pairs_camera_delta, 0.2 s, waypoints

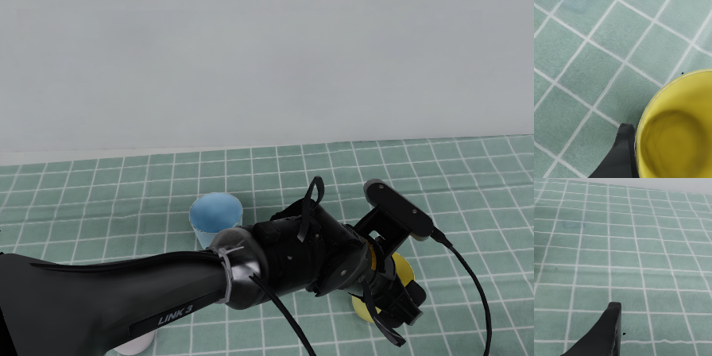R 326 184 416, 7 -42 90, 99 -11 -13, 100. L 144 126 560, 46 32 83, 61 57 -55, 74. Camera 575, -3 -68 -74

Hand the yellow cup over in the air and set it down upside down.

L: position x=+0 y=-4 z=-2 rotation rx=+0.2 ry=+0.2 rz=-0.4 grip=-7
